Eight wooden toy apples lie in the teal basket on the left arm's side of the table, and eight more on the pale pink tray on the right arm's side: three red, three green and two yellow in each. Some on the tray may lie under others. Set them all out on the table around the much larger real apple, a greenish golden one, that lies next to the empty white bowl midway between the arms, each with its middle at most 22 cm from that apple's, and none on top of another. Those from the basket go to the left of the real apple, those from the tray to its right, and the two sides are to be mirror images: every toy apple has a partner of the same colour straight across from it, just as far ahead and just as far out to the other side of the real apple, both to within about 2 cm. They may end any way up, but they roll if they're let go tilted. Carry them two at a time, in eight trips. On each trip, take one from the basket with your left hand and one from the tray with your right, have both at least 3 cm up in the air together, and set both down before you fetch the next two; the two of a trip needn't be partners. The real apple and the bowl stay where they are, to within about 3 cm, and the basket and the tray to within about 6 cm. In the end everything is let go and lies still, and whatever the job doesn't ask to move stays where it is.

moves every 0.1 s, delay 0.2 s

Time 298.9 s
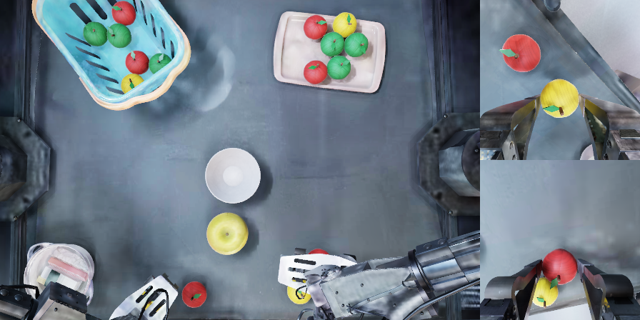C586 R536672211512599494599488488046 L460673197508600496569498572044

R504512498 L500509501
R503506499 L500504501
R503504499500499500517 L501501500500500500519
R503504499500499500517 L500501501500500500519
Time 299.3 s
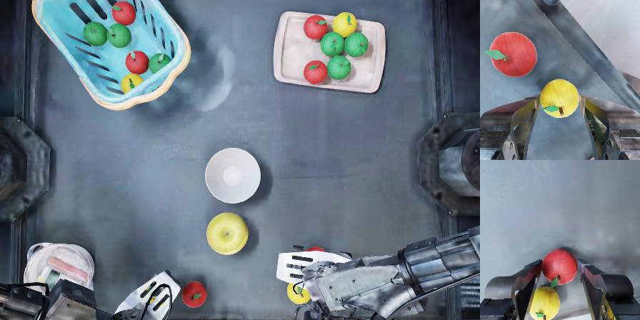C586 R536677211512599494598488487046 L460678197508600496569498572044

R504503499500499499513 L500500500500500500514
R504502499
R504502499
R503501499
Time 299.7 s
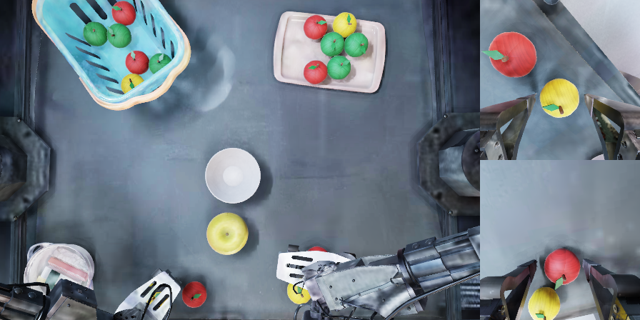C586 R536677211511599494598488487061 L460679197507600496569498572061

R503501499
R499486498500500501500 L502482499499500498500
R495472497499500502500 L504465498498500497500
R494455506499503503500 L500450511498497497500
R496445515499506503500 L497443524499495498500
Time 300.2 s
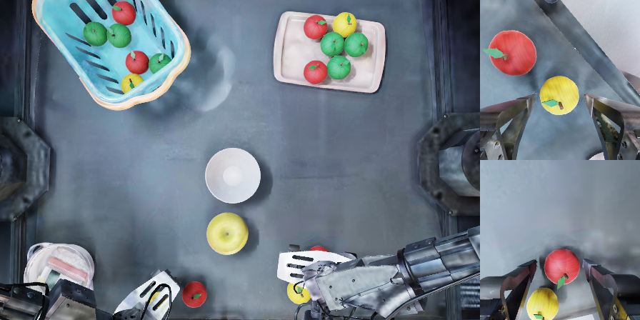C586 R536676211512599494598487488061 L460677197507600497569498572062

R499449539500514502500 L495447548499489498500
R502457558501521501500 L493456567500484497500
R503465570501528501500 L492464578500480497500
R505471574501531501500 L491470580500478497500
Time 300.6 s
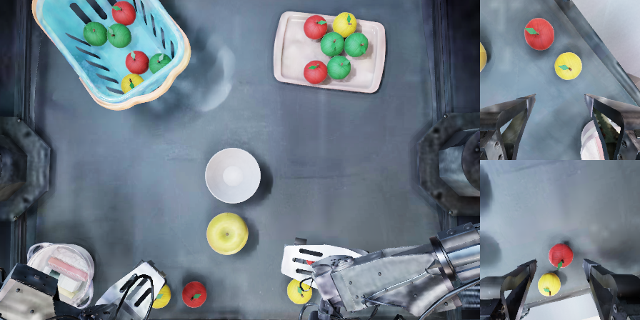C586 R536660219510599493597489479061 L457660207509599496564497577062

R506476574502533501500 L489476581501475497494
R506478574502534501500 L488479581501473497494
R504480575502535501500 L488482582502471497500
R502480576502536502500 L488483582502470497500
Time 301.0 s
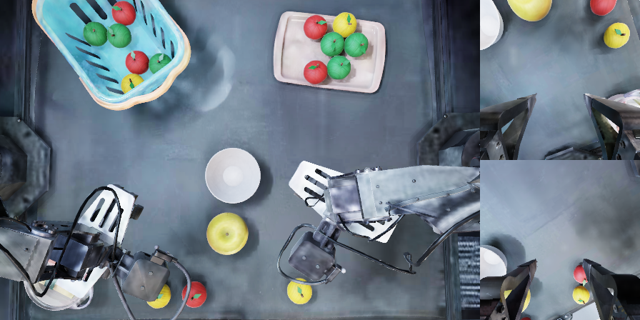C586 R535649245505600491583491444061 L454649234514599499542495591058

R501484577502537501500 L488485583502468497500
R500485577502537500500 L488487583502467497500
R501488577502535499500 L489491584503466498500
R501489578503534499500 L490493584503466499500
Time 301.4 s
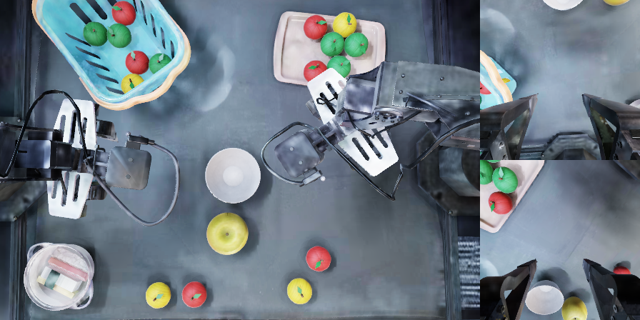C586 R536643272500600493551494414061 L449642262517598507506492599056

R501491579503532500500 L490495584503467498500
R501493580503531500500 L491496585503468498500
R501498579502528500500 L491501586503471498500
R501502578502526500500 L491507586503473499500
